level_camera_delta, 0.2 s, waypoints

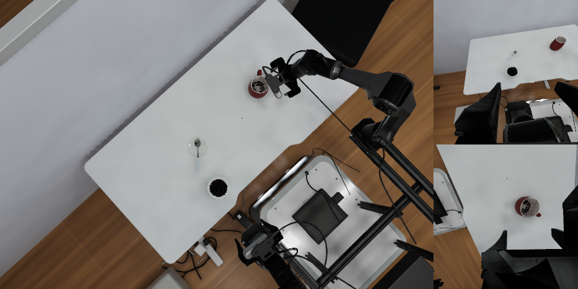R 249 1152 346, -13 99 2, -50 -8 86, 100. L 111 1004 -203, -45 70 56, 81 5 59, 100. Camera 1364, 0 100 9, 100 0 0

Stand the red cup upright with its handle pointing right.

R468519512502482495500
